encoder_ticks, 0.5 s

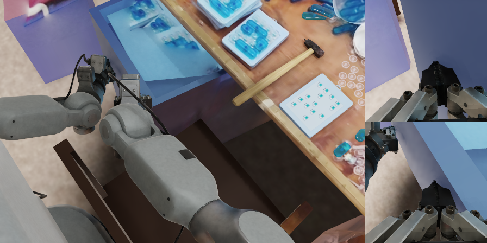R joints -9 85 -74 85 82 -24 37, 367 266 -171, 34 50 -80, 82 -57 0, 0. L joints 70 -67 -12 -66 -51 -17 -42, 393 496 -315, 55 62 -56, 75 -66 0, 0. Camera 171 -198 777, 24 32 -92, 80 -60 0
1943,3017,1203,3010,2983,1772,2471,0,2844,1289,1916,1294,1466,1856,1568,0

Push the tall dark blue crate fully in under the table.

1946,3013,1206,3009,2983,1769,2464,0,2868,1293,1914,1279,1464,1858,1549,0
